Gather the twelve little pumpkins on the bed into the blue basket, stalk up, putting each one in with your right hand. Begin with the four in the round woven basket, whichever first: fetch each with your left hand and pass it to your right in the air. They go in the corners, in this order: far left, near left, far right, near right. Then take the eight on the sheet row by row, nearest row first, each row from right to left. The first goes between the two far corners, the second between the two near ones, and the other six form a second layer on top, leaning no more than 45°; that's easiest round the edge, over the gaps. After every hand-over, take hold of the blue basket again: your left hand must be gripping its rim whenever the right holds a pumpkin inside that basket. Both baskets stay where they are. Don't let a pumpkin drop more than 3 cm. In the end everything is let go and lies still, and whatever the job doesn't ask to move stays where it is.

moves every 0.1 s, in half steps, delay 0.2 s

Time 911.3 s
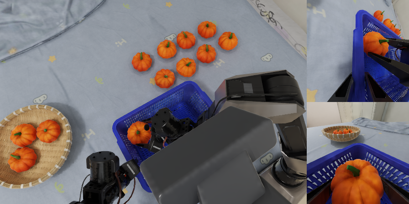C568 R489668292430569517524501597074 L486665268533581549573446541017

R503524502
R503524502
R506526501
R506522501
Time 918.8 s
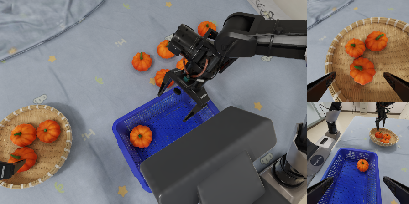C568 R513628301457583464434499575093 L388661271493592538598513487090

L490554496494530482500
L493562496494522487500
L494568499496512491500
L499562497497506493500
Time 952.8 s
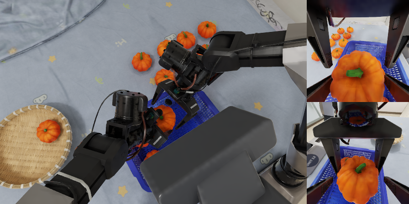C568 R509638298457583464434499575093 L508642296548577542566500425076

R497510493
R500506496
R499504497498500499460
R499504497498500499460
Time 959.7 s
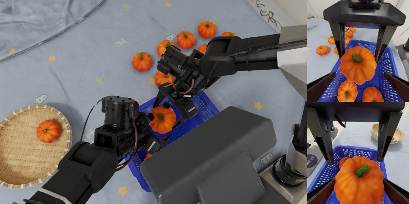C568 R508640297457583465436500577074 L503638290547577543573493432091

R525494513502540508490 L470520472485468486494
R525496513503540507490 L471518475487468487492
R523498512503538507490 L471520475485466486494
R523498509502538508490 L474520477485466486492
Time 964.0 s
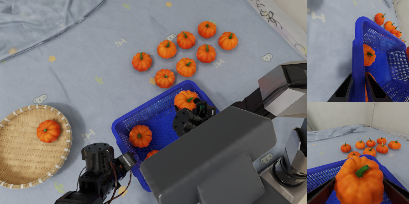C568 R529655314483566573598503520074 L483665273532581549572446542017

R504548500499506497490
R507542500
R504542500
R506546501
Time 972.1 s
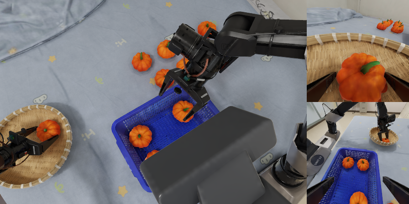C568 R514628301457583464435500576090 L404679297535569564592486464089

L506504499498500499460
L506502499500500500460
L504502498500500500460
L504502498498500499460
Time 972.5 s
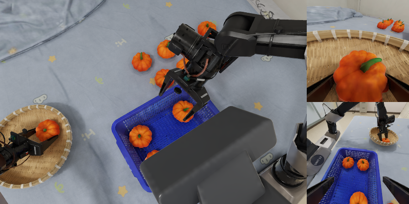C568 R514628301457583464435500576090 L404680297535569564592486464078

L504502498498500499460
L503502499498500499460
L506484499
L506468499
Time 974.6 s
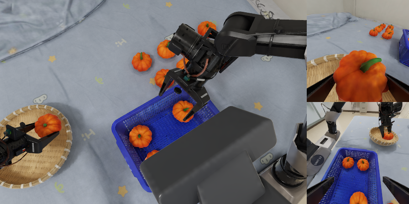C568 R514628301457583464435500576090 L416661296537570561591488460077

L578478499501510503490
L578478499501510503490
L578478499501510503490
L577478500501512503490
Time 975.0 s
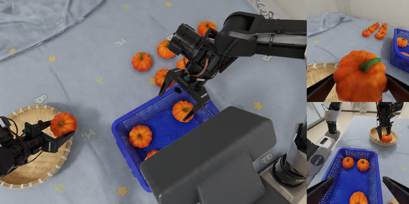C568 R514628301457583464435500576090 L432657296539571558588490453077

L577478498501512503490
L577480498501510503490
L577480498501510503490
L578480499501512503490
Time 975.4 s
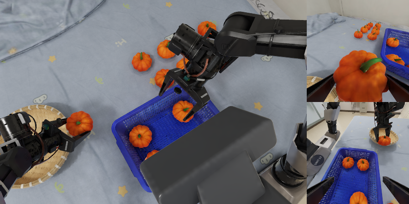C568 R514628301457583464435500576090 L444655296541572556585492448077

L577480498501512503490
L577480498501512503490
L577482498501512503490
L577482498501512503490
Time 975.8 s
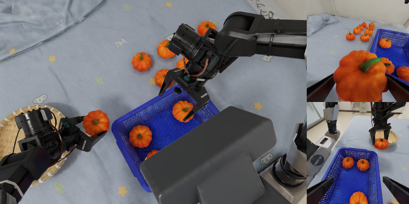C568 R514628301457583464435500576090 L458652296544573552581494441077

L578482496501510503490
L578482496501510503490
L578482496501512503490
L577482498501512503490
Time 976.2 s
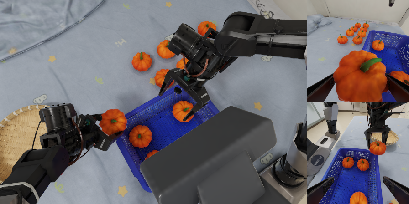C568 R514628301457583464435500576090 L471649296545574550577496436077

L577482498499510502490
L577482498501510503490
L577484498501510503490
L549492497499506502490
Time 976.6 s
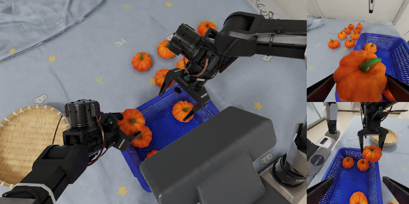C568 R514628301457583464435500576090 L485646295546575546572498431077

L543492498500506500490
L542492500499504502490
L550490498499506502490
L533494499
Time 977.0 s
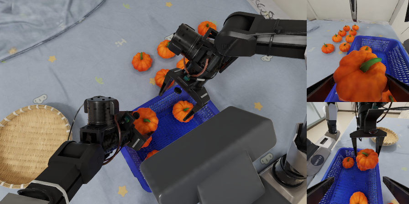C568 R514628301457583464435500576090 L495644295547576544569500428077

L526496500
L524496499500502500490
L527496498
L522498499
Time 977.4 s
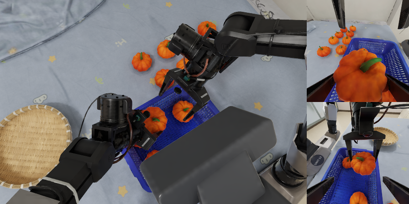C568 R514628301457583464435500576090 L501643295548577543567500426077

L520498498499502502490
L518496497
L520496498
L517496499
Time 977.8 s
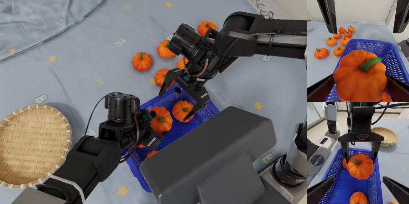C568 R514628301457583464435500576090 L504642295548577542566500425077

L513498498
L507500500
hold
hold
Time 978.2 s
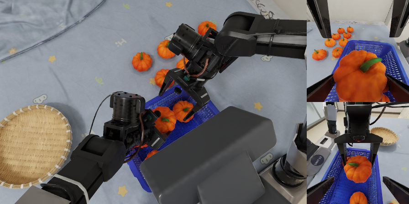C568 R514628301457583464435500576090 L507642295548577542566500425077

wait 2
R490518494
R482534487
R488532485
R492530486
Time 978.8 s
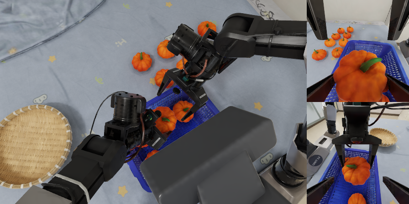C568 R512629301456582464434498575090 L507642295548577542566500425077

R490528489499498497500
R491526488
R494524491
R495520492
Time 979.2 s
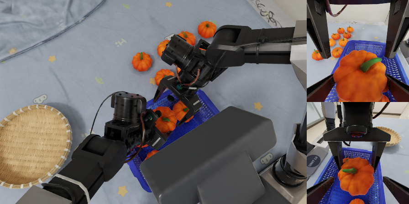C568 R509635299457582463433499575090 L507642295548577542566500425077

R497516493
R495516492
R497514493
R497514493
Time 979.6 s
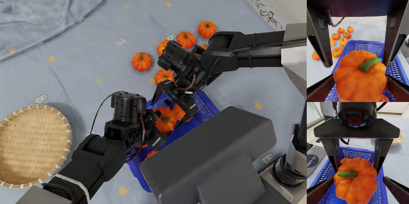C568 R508638298457582463433499574090 L507642295548577542566500425077

R497514493
R500510496
R501506498
R503504499501502498460
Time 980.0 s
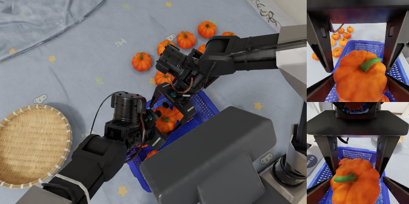C568 R507640296457582463433499574090 L507642295548577542566500425077

R503504499501502498460
R501502503500500500460
R500500504500500500460
R501500503500502500460
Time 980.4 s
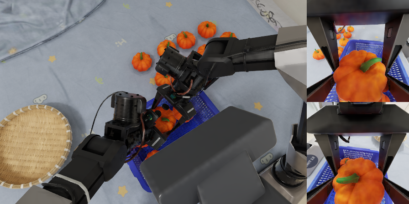C568 R507640296458583462433500574078 L507642295547577542566501425077

R499500502500502500460
hold
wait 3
L501500498500502500516
L501500498500502500516
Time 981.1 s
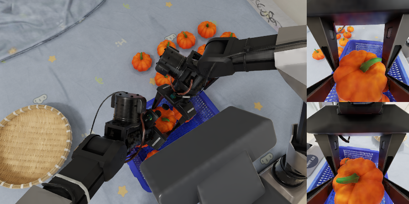C568 R508640296458583462433500574077 L507642295547577542566500425077

L500500500500500500513
hold
hold
hold
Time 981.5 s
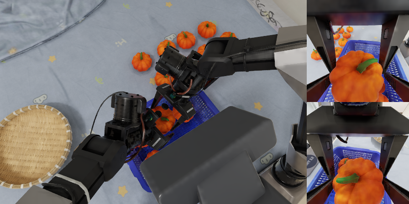C568 R507640296457583463433499575077 L507642295548577542566499425091

hold
L486484492
L478468482
L464470478493490496500
L454478479489482491500
L452500482485474491495
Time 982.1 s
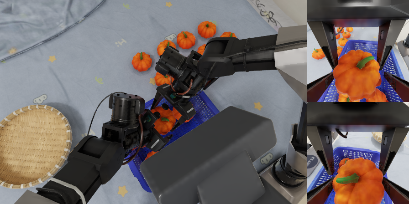C568 R507640296458582462433500575077 L506639293548577541566499425091

L456514484480470490495
L462520486479470489492
L462520489479470489495
L465520488479472489493
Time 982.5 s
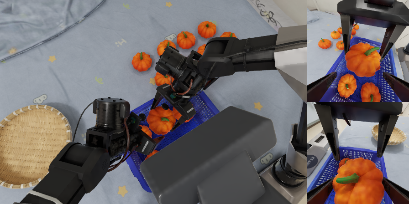C568 R507640296458583462433500575077 L498639289547579540577485438086

L464520490479472489495
L467522489479470489492
L467522489479470489495
L469522490479472489493
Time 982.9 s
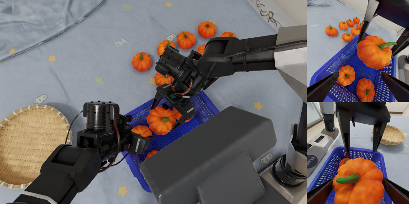C568 R507640296458583462433500575077 L492643287546580538586470459078

L468522492479470489495
L469524490479470489493
L470526488479470489495
R522502499504496498490 L470526488477470488493
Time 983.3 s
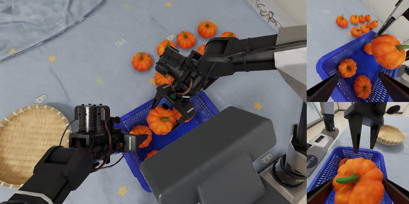C568 R507640296458583462433500575077 L487646286546582536589458482069

R545502499506492494490 L469528490476472490495
R564498499510490492490 L469530490477472491492
R570496501511490490490 L470530491479470489494
R573494500511488490490 L469532490477470488492
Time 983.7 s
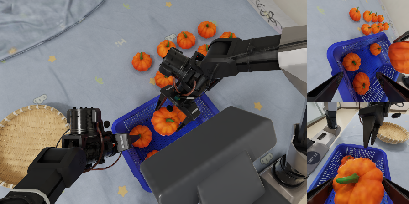C568 R512641296462585464431500572077 L482650284546583532586450507061

R573496500512488488490 L469536490477470488495
R571496499511488490490 L469542493480474490500
R564496499510490492490 L475544491483480494500
R547496500509494494490 L483536494486486496500
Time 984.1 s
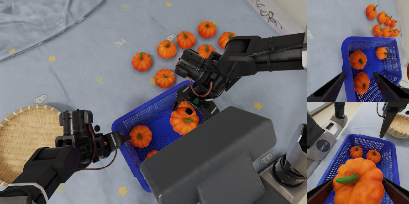C568 R526641296471590468424499566077 L477655282547583530577445532052

R538496500505494496490 L494528499492494498500
R536498499505494496490 L501522503
R533498499505496496490 L503520502
R527498498 L504518500
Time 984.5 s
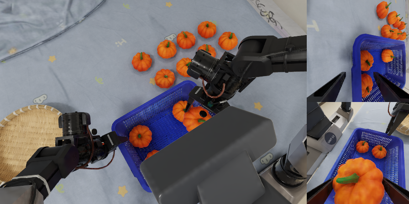C568 R535641296477593471421499561077 L475661282547584528573446541052

R523498500501498498490 L503516499
R519498500502498497490 L503512499
R512498500 L504514500
R506500499 L506516501
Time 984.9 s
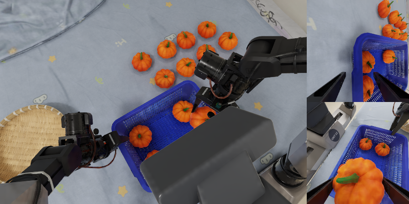C568 R540641296479594473420500560077 L476663283547584528573445541052

L506514499
L501510498497498501460
L498506499500498500460
L498504499500500500461
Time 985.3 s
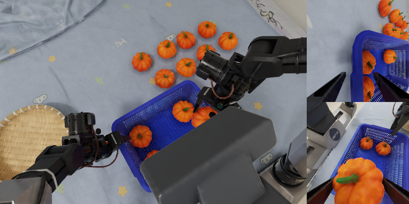C568 R540641296480594473420500560077 L477665283547584527573445541045

L498504496497500501481
L499502497499498502484
L498504496499498502483
L499502497498500499483
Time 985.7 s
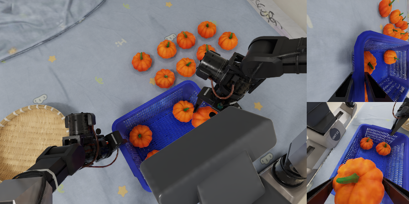C568 R541641296480594473420500559077 L477665283547584528573445541017

L499500497
L498496499
L498498496
L498500496
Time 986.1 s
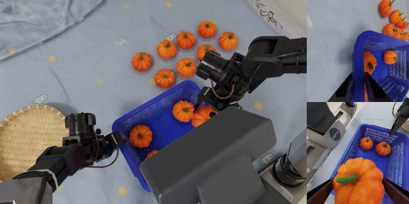C568 R541641296480594473420500559077 L477665283547584528573445542017

hold
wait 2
R500522500498504503490
R499542497495508504490
R503558495492510505490
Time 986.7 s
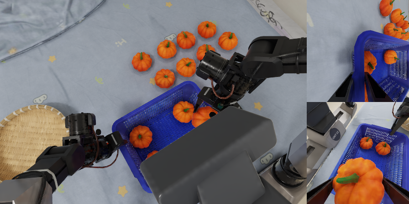C568 R541642296479594473420499560077 L477665283547584527573446542017

R504564493490512505490
R506568494490514505490
R506568494491512504490
R506568494492510502490
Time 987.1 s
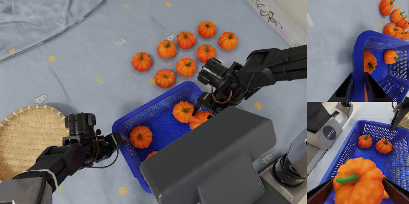C568 R541653295471591471425498566077 L477665283547584527573446542017

R503568495493506500490
R503564495497504498490
R503556495
R503544495
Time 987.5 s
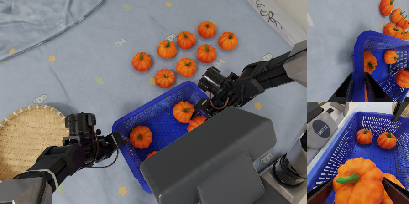C568 R541664295468590469428498569077 L477665283547584527573446542017

R504528498
R501522498
R500522500
R500522500
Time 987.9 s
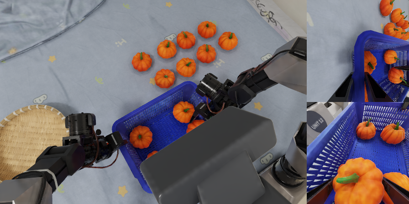C568 R541671294469590469428499570077 L477665283547584527573446542017

R501522498
R498520499
R501518498
R501518498
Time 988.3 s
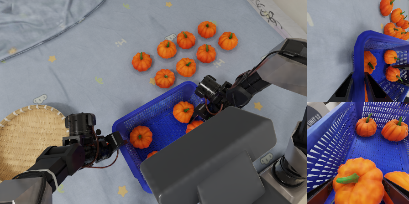C568 R541675295469590469429499570077 L477665283547584527573446542017

R499514497
R498508499497500501514
R498504499497500501511
R500502500500500500508
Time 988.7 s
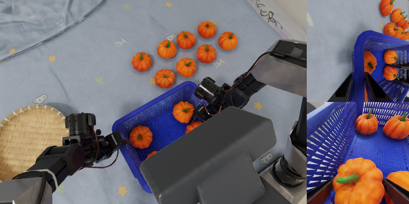C568 R541677294469590469429499570078 L477665283547584527573446542017

hold
hold
hold
hold
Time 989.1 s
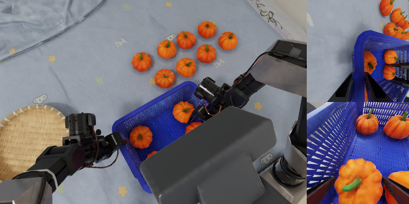C568 R541678294469590469429500570087 L477665283547584527573446542017

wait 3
R499478502
R500456500
R494434506
R492422509502502504500
R499422521502510504500
R504426531503516507500
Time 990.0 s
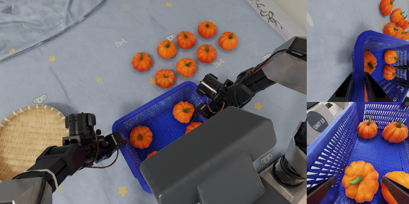C568 R542670294470590467429502570087 L477665283547584527573446542017

R514440546503520507500
R520450559504522505500
R526466568503524502505
R528476569502524504505
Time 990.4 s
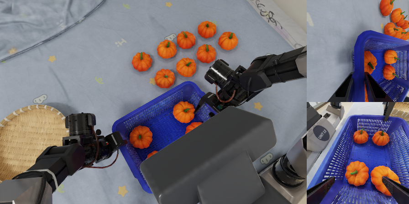C568 R545657301465589471437500578087 L477665283547584527573446542017

R531488568501524503506
R533494569502524501500
R534500570500526500500
R534504570500526500500
